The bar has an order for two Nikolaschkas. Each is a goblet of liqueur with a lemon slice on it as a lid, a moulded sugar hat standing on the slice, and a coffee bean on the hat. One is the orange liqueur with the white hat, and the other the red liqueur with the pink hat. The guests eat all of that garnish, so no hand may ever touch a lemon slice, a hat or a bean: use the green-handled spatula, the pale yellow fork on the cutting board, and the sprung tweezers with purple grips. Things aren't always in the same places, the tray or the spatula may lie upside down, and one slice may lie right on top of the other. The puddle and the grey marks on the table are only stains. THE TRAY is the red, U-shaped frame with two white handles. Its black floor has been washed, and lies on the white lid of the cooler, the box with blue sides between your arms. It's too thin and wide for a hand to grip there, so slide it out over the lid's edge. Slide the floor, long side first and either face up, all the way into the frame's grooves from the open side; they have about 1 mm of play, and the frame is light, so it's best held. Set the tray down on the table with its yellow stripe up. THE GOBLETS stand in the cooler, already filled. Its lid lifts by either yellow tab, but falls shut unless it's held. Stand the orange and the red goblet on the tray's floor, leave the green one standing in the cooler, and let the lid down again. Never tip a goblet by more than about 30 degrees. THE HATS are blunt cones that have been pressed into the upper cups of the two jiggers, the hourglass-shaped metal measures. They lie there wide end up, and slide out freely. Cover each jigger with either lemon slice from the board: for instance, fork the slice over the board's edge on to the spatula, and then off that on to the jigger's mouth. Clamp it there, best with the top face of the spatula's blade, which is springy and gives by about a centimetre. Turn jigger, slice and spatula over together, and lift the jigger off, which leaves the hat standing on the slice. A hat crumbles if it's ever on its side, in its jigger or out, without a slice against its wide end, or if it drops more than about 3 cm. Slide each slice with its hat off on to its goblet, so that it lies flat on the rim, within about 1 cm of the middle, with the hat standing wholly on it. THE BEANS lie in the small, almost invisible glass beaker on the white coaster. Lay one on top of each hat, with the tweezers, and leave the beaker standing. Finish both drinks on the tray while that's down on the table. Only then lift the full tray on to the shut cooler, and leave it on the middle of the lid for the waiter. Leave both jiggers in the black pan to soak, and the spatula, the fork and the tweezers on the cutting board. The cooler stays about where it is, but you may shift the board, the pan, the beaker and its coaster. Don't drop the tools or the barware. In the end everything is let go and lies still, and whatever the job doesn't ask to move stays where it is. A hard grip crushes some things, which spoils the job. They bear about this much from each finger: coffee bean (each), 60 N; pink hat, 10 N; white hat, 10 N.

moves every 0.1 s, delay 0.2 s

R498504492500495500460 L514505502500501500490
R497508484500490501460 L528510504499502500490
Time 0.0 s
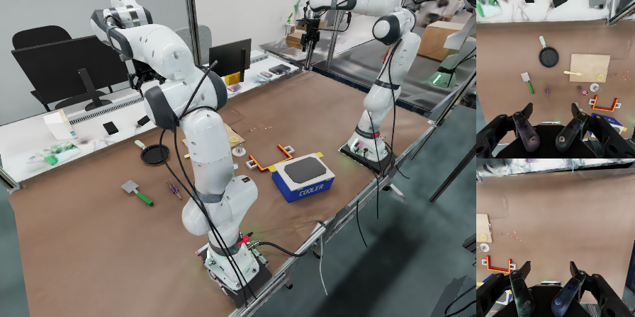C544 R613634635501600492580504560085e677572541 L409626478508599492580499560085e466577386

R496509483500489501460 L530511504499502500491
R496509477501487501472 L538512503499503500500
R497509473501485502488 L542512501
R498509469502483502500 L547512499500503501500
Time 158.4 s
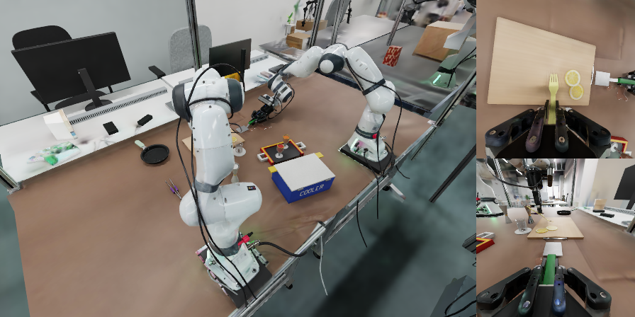C544 R522734578427539444440502580020e626615560 L475720518514597522571475565014e477589409

R495499504
R495499504
R496500504
R497500503
R498501502
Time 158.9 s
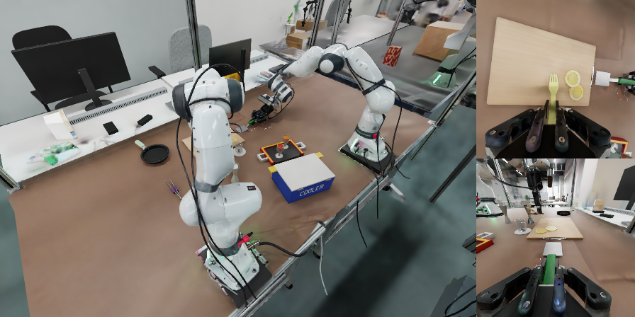C544 R522733579426539445440501580020e626615561 L475720518514597522571475565014e477589409

R498501501
hold
hold
hold
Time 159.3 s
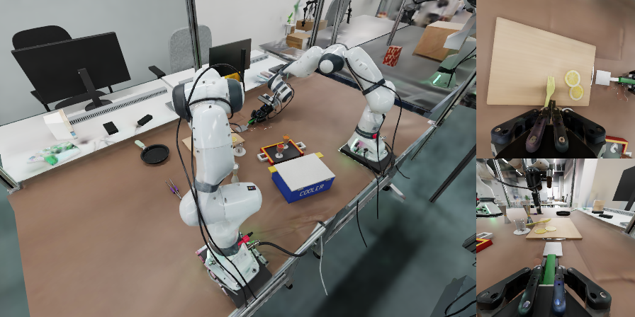C544 R522733579426539445440501580020e626615561 L475720518514597522571475565000e477589409

hold
hold
hold
hold
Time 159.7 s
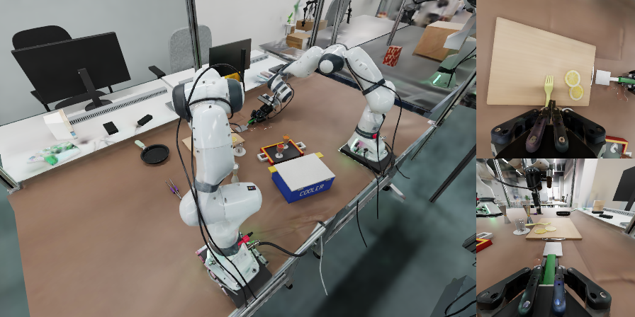C544 R521733579426539445440501580020e626616561 L475720518514597522571475565000e477589409

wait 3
R498499498 L503504502
R496499497 L506507506
R495499496 L509511509
R494499495 L511514512499500500500
R495500497 L511514514
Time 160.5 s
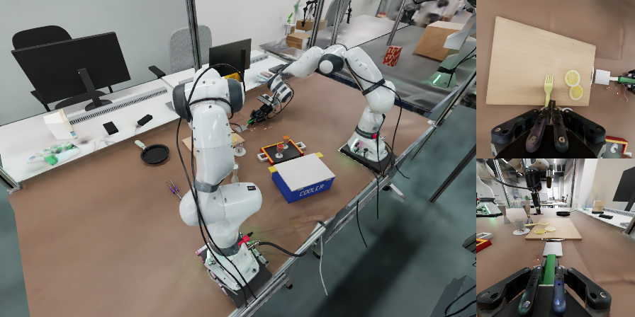C544 R520733579426538445440500580020e626616561 L476720518514597522571475565000e477590410

R497501498 L511514516
R499501499 L510512516
L510511515
L509509514
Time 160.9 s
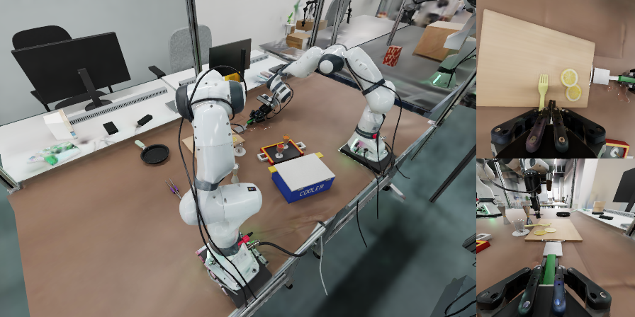C544 R519733578426538445440500580020e626616561 L480724522514597521571475566000e478592413

L510508514
L510507514
L510507514
L511506514
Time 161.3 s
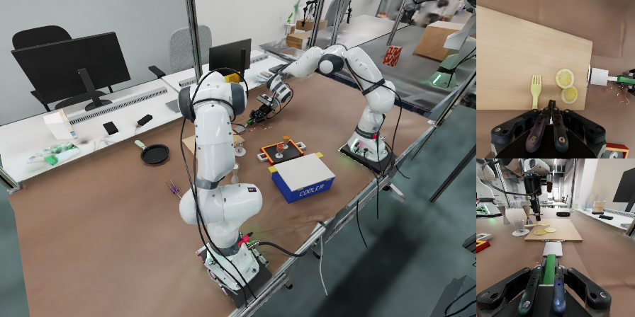C544 R519733578426538445440500580020e626616561 L483726525514597521571475566000e480595416

L511506514
L511505514
L511505513
L511505513
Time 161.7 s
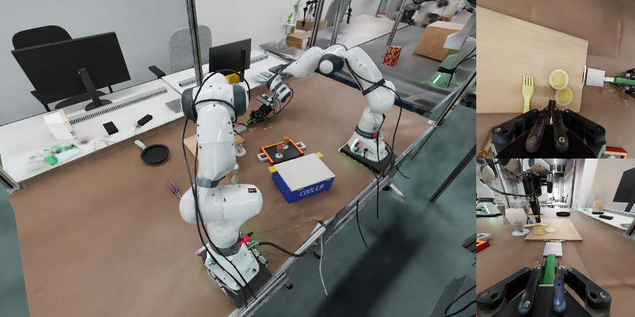C544 R519733578426538445440500580020e626616561 L487727529513597522571475565000e481598418

L511505512
L511504512
L511504512
L511504512
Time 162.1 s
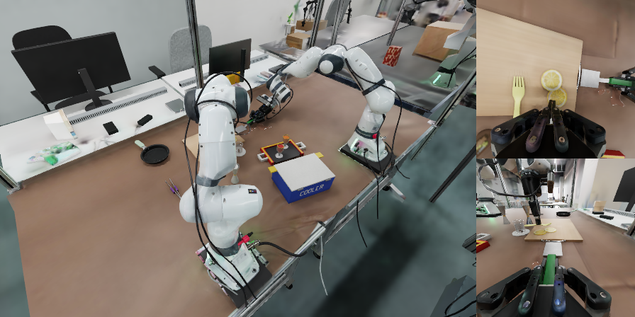C544 R519733578426538445440500580020e625616560 L490728533513596523571475565000e483600420

L512504512
L512505512
L512505512
L511505512
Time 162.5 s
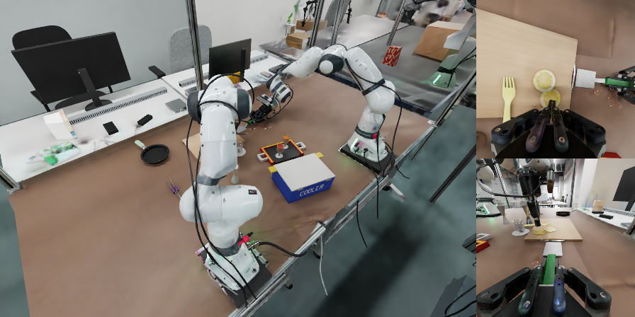C544 R519733578426539445440501580020e625616560 L494728537513596523571475565000e484603422

L511504512
L511504513
L511504513
L511504513
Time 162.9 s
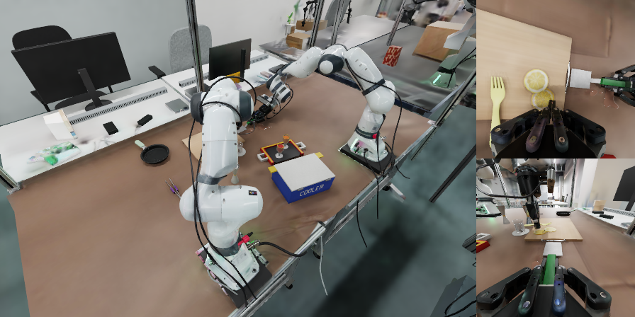C544 R519733578426539445440501580020e625616560 L498729540514596523571475565000e486606424

L511505512
L511505512
L511505513
L511504513
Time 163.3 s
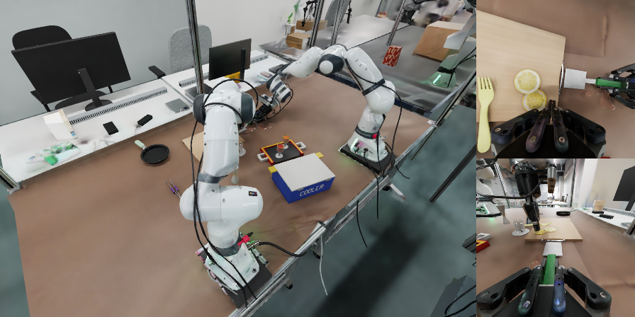C544 R519733578426539445440501580020e625616560 L501729544514596523571475565000e488609426

L511504513
L510504513
L509504512
L507504509
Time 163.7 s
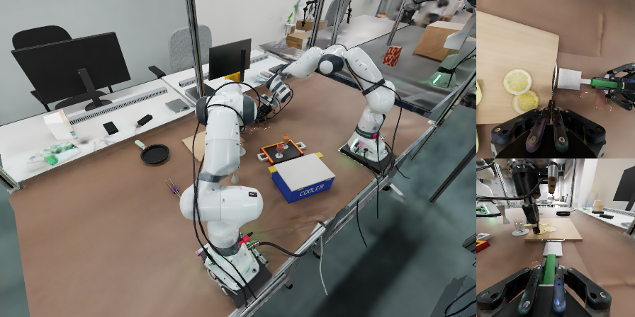C544 R519733578426539445440501580020e625616560 L505730548514596523571475565000e490613428

L504504506
L501503503
L499502501
L498501500
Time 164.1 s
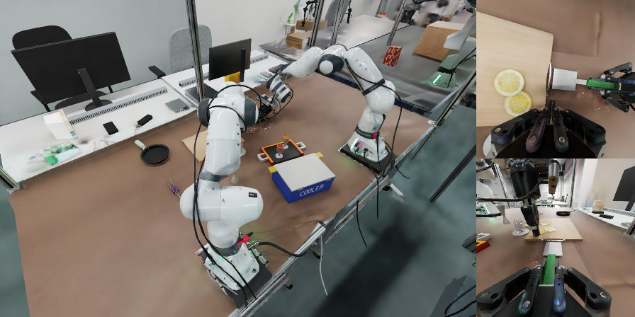C544 R519733578426539445440501580020e625616560 L507730550514596523571474565000e491615429

L499498499
L499495499
L500494500
L500493499
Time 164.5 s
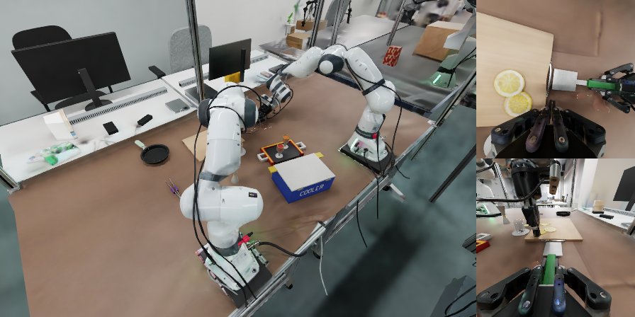C544 R519733578426539445440501580020e625616560 L507730550514597522571475566000e491616429

L500491498
L500491497
L500493496
L500494495
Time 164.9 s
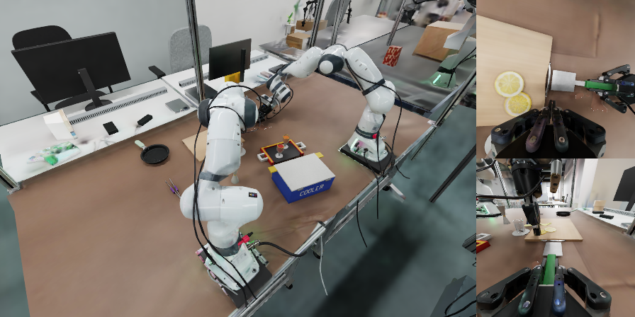C544 R519733578426539445440501580020e625616560 L507729551514597522571475566000e491616429

L500495495
L500495495
L500495495
L500495495
L500495495
L500495495
L500496496
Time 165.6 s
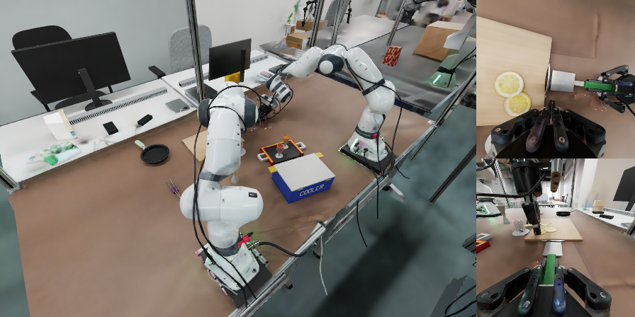C544 R519733578426539445440501580020e625616560 L507728551514597521571475566000e491615429

L500497496
L500499496
L500500496
L500500496
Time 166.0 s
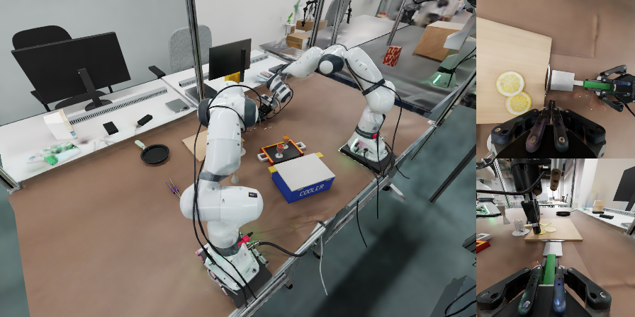C544 R519733578426539445440501580020e625616560 L507727551514597521571475566000e491615429

L500500496
L500500496
L500500496
L500500496
L500500497
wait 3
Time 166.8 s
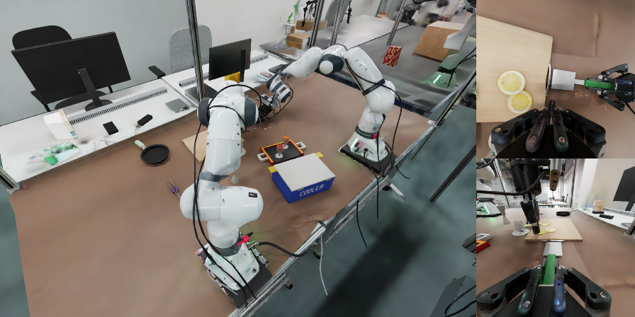C544 R519733578426539445440501580020e625616560 L507727550514597520571476566000e491614428

hold
hold
L493487495499500502530
L486473489498501504530
L477471478496502506529
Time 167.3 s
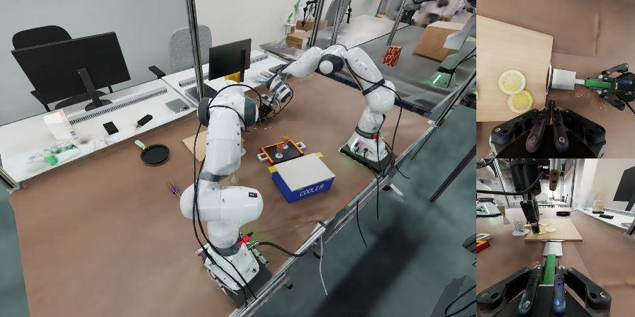C544 R519733578426539445440501580020e625616560 L507727550514597520571476566001e490613428

L472474467494503507517
L470481460494503507505
L479490468495503505500
L480498467496503505500
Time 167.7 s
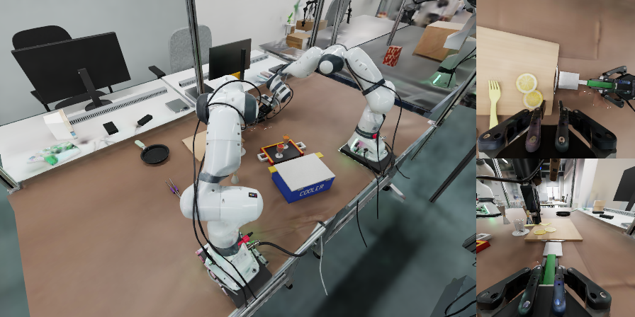C544 R519733578426539445440501580020e625616560 L499719544508598517573483566030e490606424

L480502465495504506500
L476505461495505506500
L482503470496504505500
L481502469497505505500
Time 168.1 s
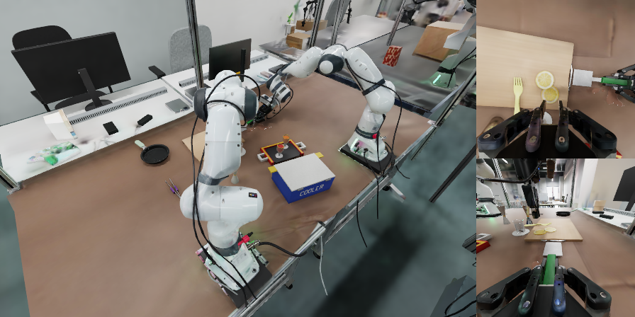C544 R519733578426539445440501580020e625616560 L492719534503599511575490566030e489600420

L480501470497506505500
L480502470498506505500
L481502473498506504500
L488500483500505503500
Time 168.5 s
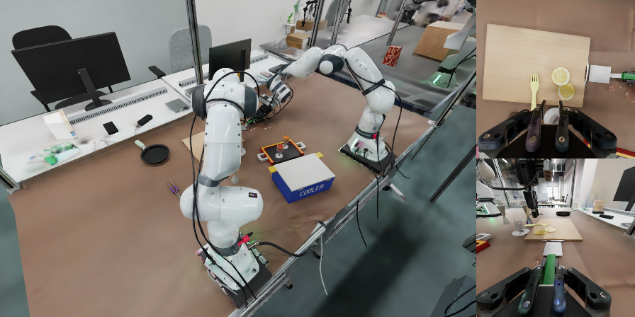C544 R519733578426539445440501580020e625616560 L485720524498600506575497566030e489596416

L491502489501505502500
L493504493502505501500
L494506495502505501500
L494506496502505501500
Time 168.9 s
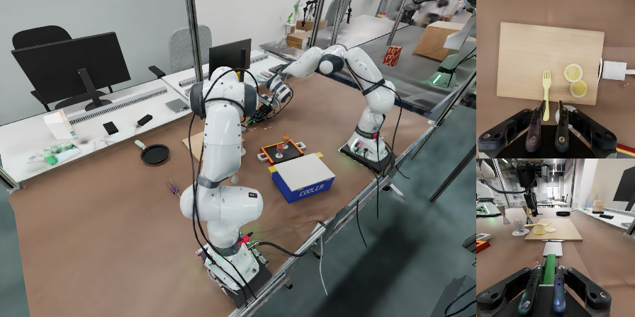C544 R519733578426539445440501580020e625616560 L481721518496600504576500565030e488593414

L494505497502505501500
L494503498502505500500
L494502499502505500500
L494502499502505500500
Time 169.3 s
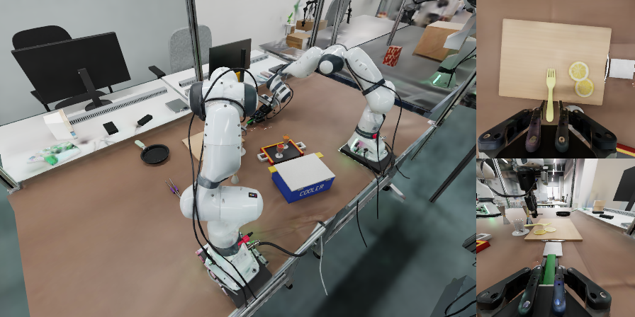C544 R519733578426539445440501580020e625616560 L479724515495600504576501565030e488592413

L495501500502505500500
L497500502502504500500
L498499504502504500500
L499498506502504500500
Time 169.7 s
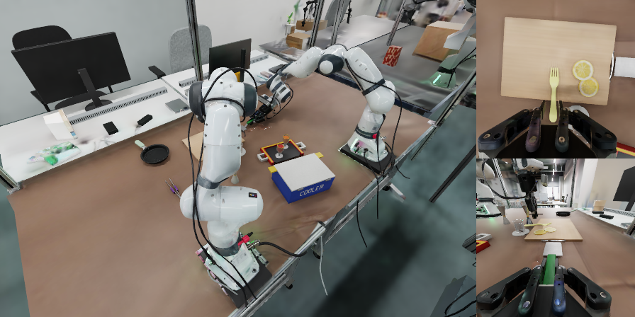C544 R519733578426539445440501580020e625616560 L477725513495600504576502565030e488592413

L500498506502504500500
L500498506502504500500
L500498506502504500500
L499498506502504500500
L500498506502504500500
L500498506502504500500
L500499505502504500500
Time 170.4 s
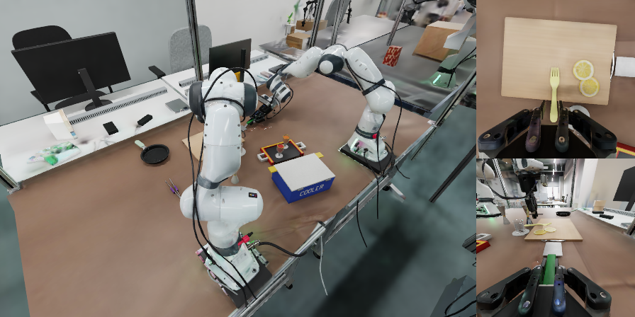C544 R519733578426539445440501580020e625616560 L477724513495600504577501564030e488592413

L500499505502503500500
L500499504501503500500
L500499504501503500500
L500499504501503500500
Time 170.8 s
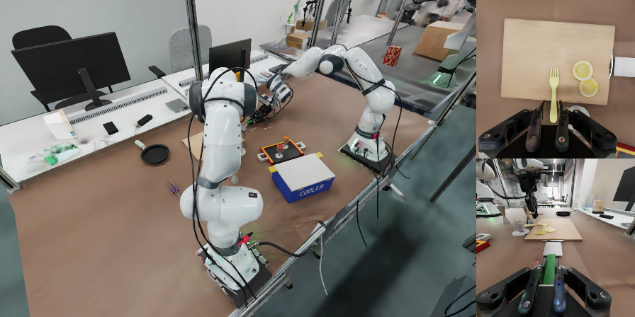C544 R519733578426539445440501580020e625616560 L477724513495600505577501564030e488592413

L500499504501503500500
L500499504501503500500
L500499504501503500500
L500499504
L500499503
L500500502
hold
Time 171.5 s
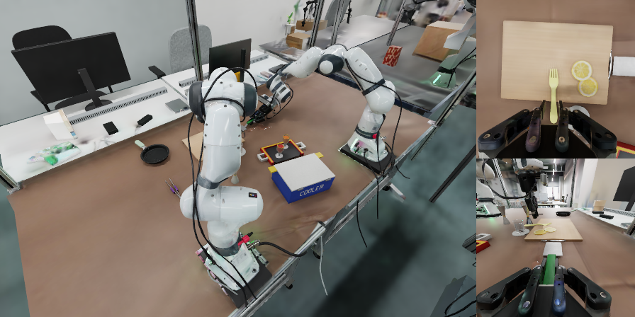C544 R519733578426539445440501580020e625616560 L477724514495600505578501562030e488592413

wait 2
L500508502
L500516502
L500517502
L500522502
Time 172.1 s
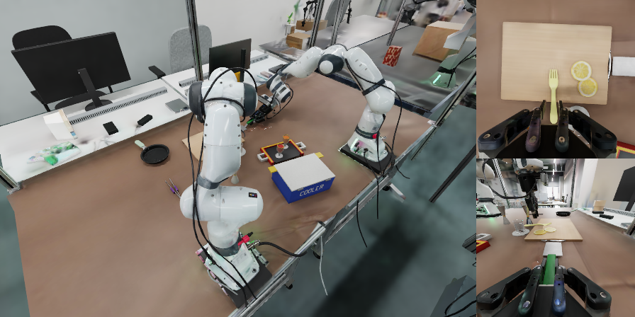C544 R519733578426539445440501580020e625616560 L477724514495600506579501562030e488592413

L500523503
L500523503
L500521504
L500519504
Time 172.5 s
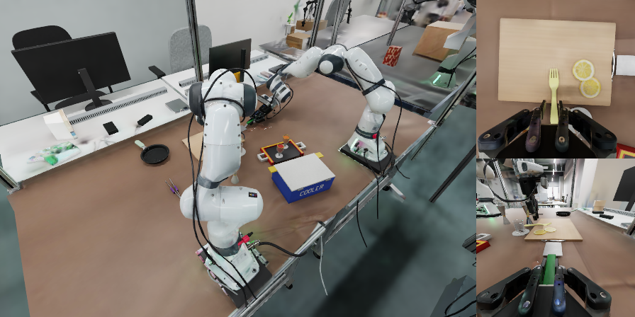C544 R519733578426539445440501580020e625616560 L477728514495600506579501562030e488593414

L500518505
L500516505
L500515505
L501515505
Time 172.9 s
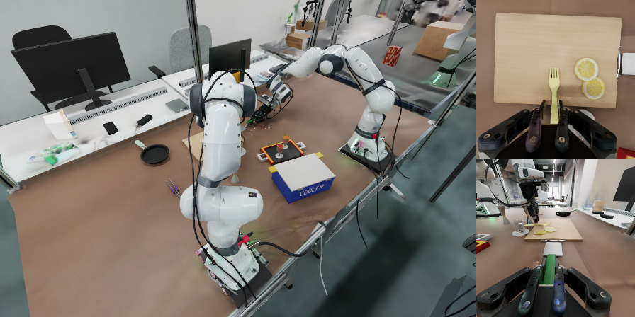C544 R519733578426539445440501580020e625616560 L477731513494600506579501562030e487595415

L501514506
L501513506
L501511506
L501510506
